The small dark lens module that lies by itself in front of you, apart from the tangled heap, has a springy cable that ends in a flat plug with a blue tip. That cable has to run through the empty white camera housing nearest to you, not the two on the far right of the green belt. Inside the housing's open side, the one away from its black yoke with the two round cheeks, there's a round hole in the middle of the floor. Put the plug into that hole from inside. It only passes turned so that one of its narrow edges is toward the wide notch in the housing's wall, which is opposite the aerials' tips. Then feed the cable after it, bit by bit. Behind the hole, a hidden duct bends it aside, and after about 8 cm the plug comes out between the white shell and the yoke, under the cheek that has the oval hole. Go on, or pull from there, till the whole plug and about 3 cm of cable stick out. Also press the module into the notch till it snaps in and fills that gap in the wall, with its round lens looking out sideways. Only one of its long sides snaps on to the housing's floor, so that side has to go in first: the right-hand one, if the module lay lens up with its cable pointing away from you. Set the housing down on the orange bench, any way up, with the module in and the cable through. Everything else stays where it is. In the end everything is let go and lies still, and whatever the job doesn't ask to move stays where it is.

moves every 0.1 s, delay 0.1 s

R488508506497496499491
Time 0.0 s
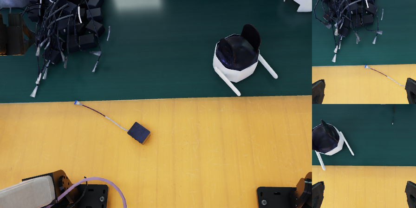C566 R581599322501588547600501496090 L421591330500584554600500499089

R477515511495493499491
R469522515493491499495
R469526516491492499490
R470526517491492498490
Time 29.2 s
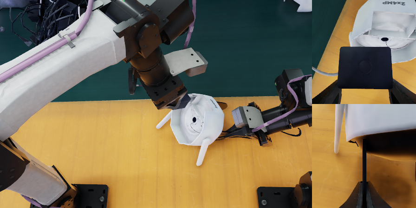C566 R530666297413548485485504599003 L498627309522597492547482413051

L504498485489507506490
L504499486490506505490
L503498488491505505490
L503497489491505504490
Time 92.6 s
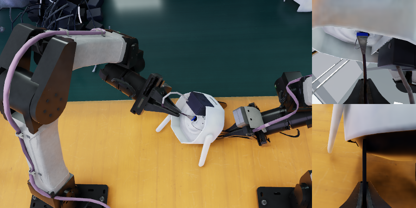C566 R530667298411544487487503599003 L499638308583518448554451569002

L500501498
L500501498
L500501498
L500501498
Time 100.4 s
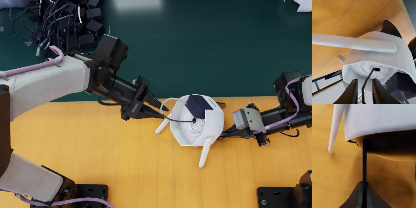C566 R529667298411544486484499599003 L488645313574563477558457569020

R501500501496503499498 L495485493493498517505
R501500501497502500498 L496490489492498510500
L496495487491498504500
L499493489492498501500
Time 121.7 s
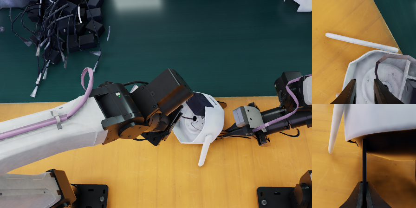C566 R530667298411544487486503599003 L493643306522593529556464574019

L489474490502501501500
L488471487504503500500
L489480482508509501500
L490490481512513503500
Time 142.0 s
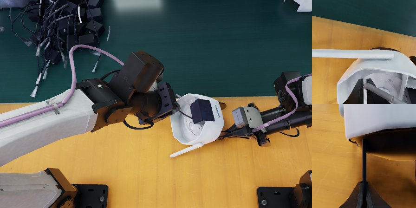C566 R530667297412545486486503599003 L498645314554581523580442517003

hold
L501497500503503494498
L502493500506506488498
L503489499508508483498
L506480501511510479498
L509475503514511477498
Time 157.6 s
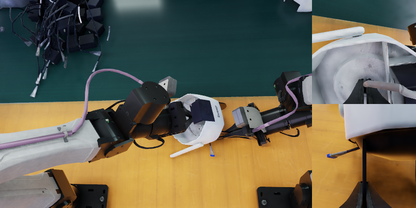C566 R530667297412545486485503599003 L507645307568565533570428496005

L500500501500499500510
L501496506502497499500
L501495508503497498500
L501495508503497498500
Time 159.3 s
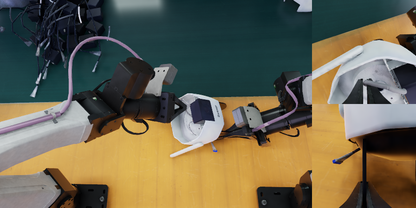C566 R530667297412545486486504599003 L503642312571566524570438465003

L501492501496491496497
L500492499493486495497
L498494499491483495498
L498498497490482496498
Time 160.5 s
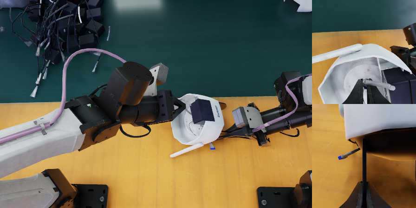C566 R530667297412545486486503599003 L502639311569565532571430489003

hold
hold
hold
hold
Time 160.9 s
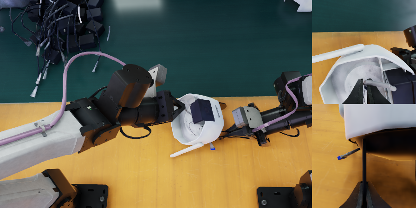C566 R530667297412545486486503599003 L501639311569564533571430490003

hold
L503503498501502500498
L507505495503503501498
L509508492503505502498
L511511490503506502498
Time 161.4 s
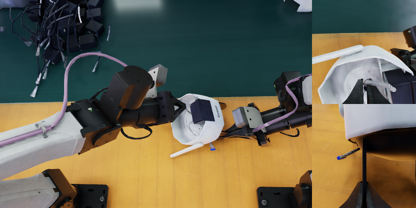C566 R530667297412545486486503599003 L502639311569563535571430488003

L510513491503506503498
L510514490503507503498
L509512491503507503498
L509511491503507502498
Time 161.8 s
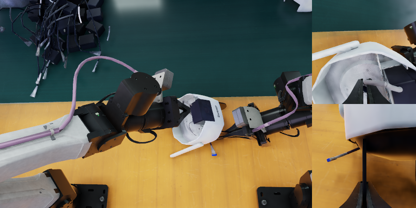C566 R530667297412545486486503599003 L505641309569564535571432484003

L509511491502507502498
L509511490502507502498
L507510491502507502498
L505508492501506502498
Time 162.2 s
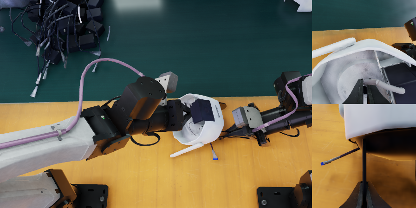C566 R530667297412545486486503599003 L507643308569563536571433480003

L504507493500505502498
L504507493499505502498
L504507493499505502498
L504507493499505502498
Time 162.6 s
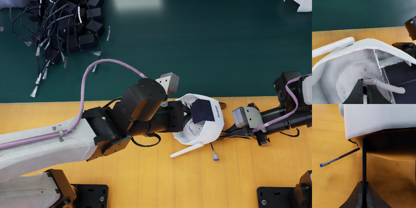C566 R530667297412545486486503599003 L507643308569563536572433479003

L503506493499505502498
L502504494499504501498
L502502495499503500498
L502501495498503500498
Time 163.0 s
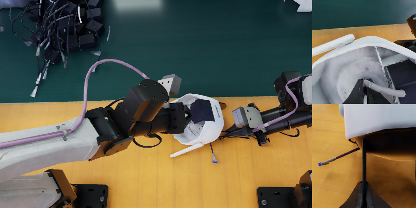C566 R530667297412545486486503599003 L508644307569564535572434477003

L501501496
L501501496
L501501497
L500501497
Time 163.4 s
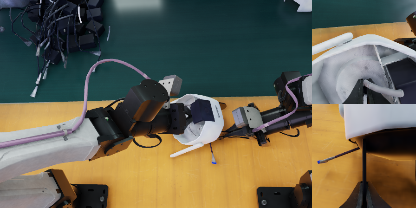C566 R530667297412545486485503599003 L508644307569564533572434477003

L500500498
hold
hold
hold
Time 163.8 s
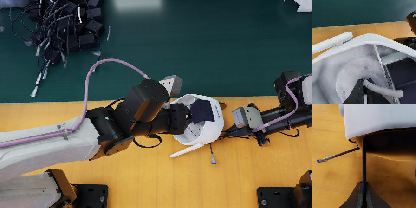C566 R530667297412545486485503599003 L508644307569564533572434477003

hold
L500500499500500500514
L500501499500500500511
L499500500500499500508
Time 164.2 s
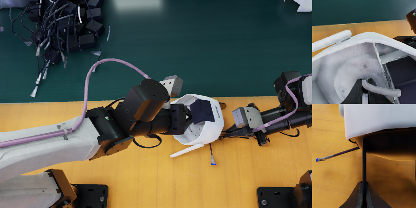C566 R530667297412545486486503599003 L509645304571565528570433476014

L498499508503496501500
L497499511504495501500
L497499511504495501500
L495498512505497501500
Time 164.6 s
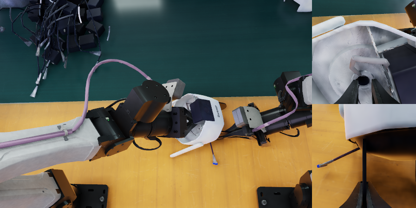C566 R530667297412545486486504599003 L509645304571565528571433476014

L494497513505498501500
L493497511505500501500
L493495511506502501500
L494494510506504501500
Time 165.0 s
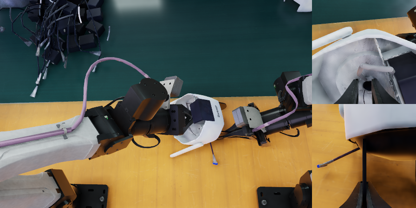C566 R530667297412545486486504599003 L507645307570565531572435474014

L495493509507505501500
L497491507506505501500
L498491505505503500500
L499492504503501499500
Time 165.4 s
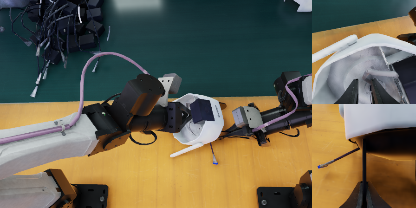C566 R530667297412545486486504599003 L506645308569565530572438469014

L499493503
L499493503
L499493503
L500494503
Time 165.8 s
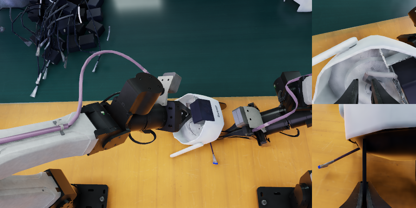C566 R530667297412545486486504599003 L506644308570565531572438468014

L500496501
L500498501
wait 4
L502501501496500499500
L504503501492500498500
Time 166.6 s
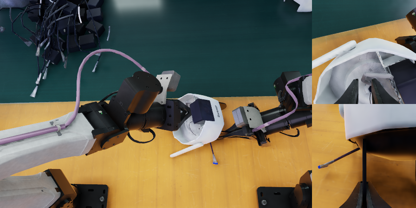C566 R530667297412545486486504599003 L505643309570564532571438468014

L505505501488500498500
L505510499484500498500
L503512496486500499486
L501510495490500499486
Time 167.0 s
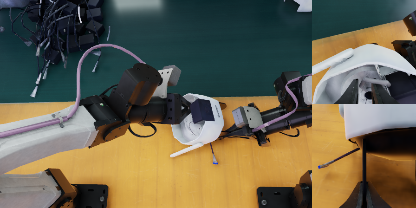C566 R530667297412545486486504599003 L506643311572564527570433473004

L502508494493500500500
L501507495495500500500
L501507496495500500500
L501507496495500500498
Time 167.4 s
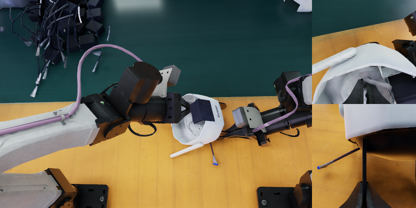C566 R530667297412545486486503599003 L506643311572564526569432475003

L500505494494495499498
L499501494493490498498
L497499494493485497498
L494497493494482497498
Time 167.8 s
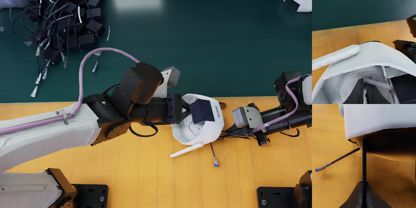C566 R530667297412545486486503599003 L507644310571565526570430485003

L493495494494481496498
L493494495494481496498
L494496498496485497498
L495497499499490498498
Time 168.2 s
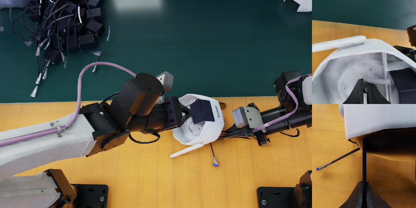C566 R530667297412545486485503599003 L505643309568565533569428500003

L496498500500494499498
L497498499501497499498
L497498499
L497498498
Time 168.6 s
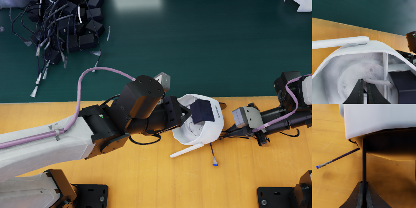C566 R530667297412545486485503599003 L505643309567565535569427504003

L498499498
hold
hold
hold
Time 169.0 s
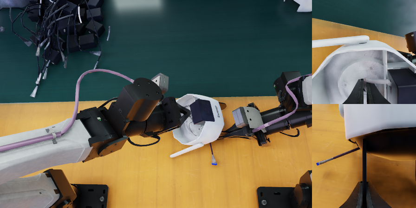C566 R530667297412545486485503599003 L504642309567564537568427504003

hold
hold
L502502498
L504504497
L505505496
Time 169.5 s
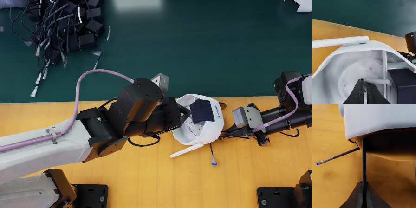C566 R530667297412545486485503599003 L504642309567564537568427503003

L507507496
L508509495
L508510495
L506508495
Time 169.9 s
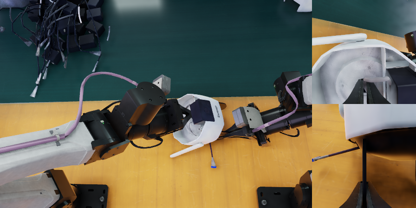C566 R530667297412545486485503599003 L506643308566564539568427503003

L505506496
L504506495
L504506495498502500498
L504506495498502500498
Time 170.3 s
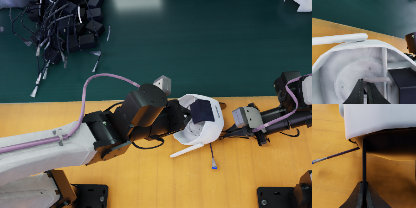C566 R530667297412545486485503599003 L506643308566563540568427503003

L504506495498503500498
L503505495498503500498
L502504495498502500498
L502503495
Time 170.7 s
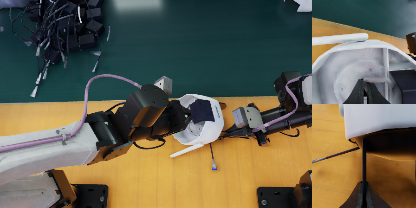C566 R530667297412545486485503599003 L506644308567563540568427503003

L501502495
L501502496
L501502496
L501502496
L501502496
L501501496
L500501496
L500501496
L500501497
L500501497
L500501497
L500501497499502501514
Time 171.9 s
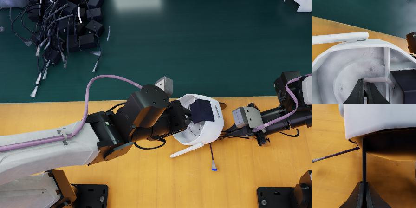C566 R530667297412545485485503599003 L507644308567563539568426504003

L500501497499502501513
L500501498499501501509
L495499513503495501500
L494498518505492502500
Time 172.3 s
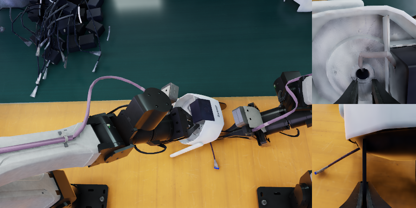C566 R530667297412545486486505599003 L509645303570565529567426502014

L494498518505492502500
L483491514504494501500
L472482509504495501500
R499500500502500499498 L467470505500499499507
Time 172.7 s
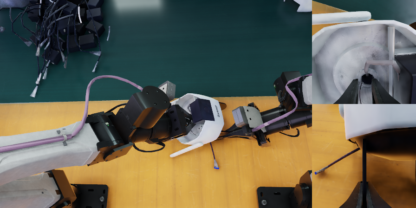C566 R530667297412545486486505599003 L505644306568565534568427505014

R498500500502500497498 L468464499496504499507
R499500500502500497498 L478479497494506501505
R499500501501500496498 L484480493492509502508
R499500501500501496498 L486479490492510501508
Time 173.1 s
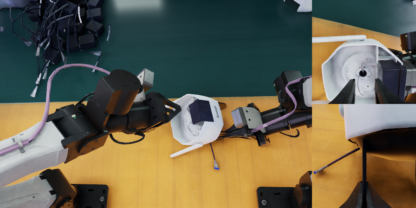C566 R530667297413547486486503599003 L496635308569565531567426508024

R499500501500501496498 L485474493493509499500
L491477492496508498500
R499500500 L493481491497508498508
R499500500500500498498 L493484491497507499508
